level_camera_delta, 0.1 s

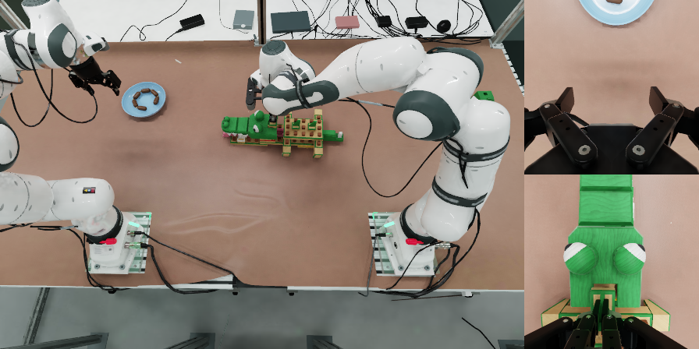R 24 955 680, -1 100 0, 7 0 100, 6. L -577 821 702, 0 100 0, 100 0 -2, 88. Camera 1087, -2 91 42, 100 2 0

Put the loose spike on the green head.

R498499503501500499494 L500500500500500500501
